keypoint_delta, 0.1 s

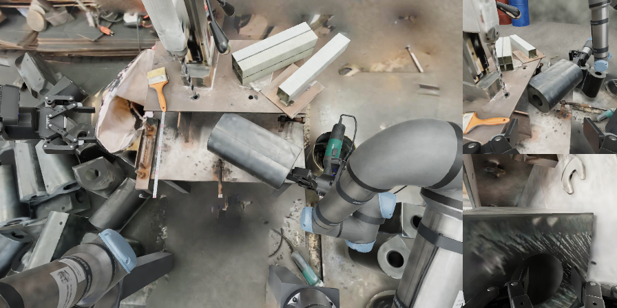R 158 831 191, -82 41 40, 36 91 -20, 56. L -371 527 253, 84 50 19, 22 0 -98, 82. Camera 893, -5 95 31, 100 5 0

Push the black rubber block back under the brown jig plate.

R500502500499495500502504499 L500500500499500504501500495
